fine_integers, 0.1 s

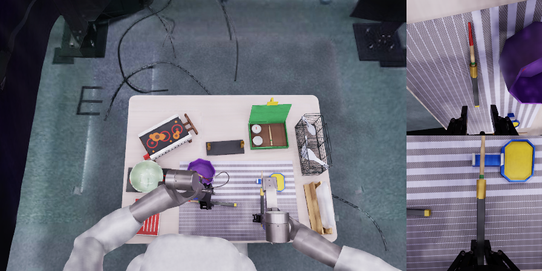R 219 -241 53, 22 -1 -97, -4 -100 0, 11. L 278 -59 76, -1 -36 -93, 99 -13 4, 35. Camera 74 -17 1281, 35 -1 -94, -1 -100 1
21878,-24133,5332,31172,-591,3549,1078,27805,-5896,7573,21547,18668,-3569,3515

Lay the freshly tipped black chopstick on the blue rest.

21671,-24200,5234,31156,-565,3477,0,27534,-5766,7103,21371,19264,-3759,3636
